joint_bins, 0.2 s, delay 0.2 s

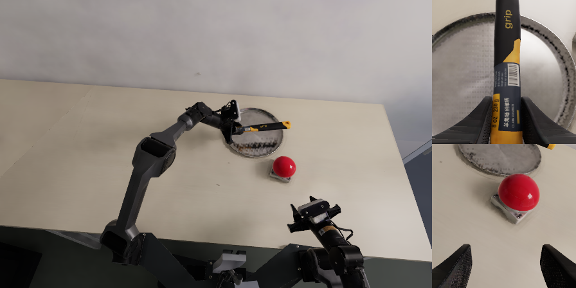R joints 2 15 -6 11 33 -27, 162 -254 147, 78 22 -59, 40 -90 19, 61. L joints -23 141 -109 -58 47 93, 478 -43 84, 18 -73 -66, -98 -19 -6, 25. Camera -112 27 959, 50 2 -86, 8 -100 2

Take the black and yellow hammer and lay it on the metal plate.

128 128 128 128 128 128 158 128 128 129 126 128 130 0
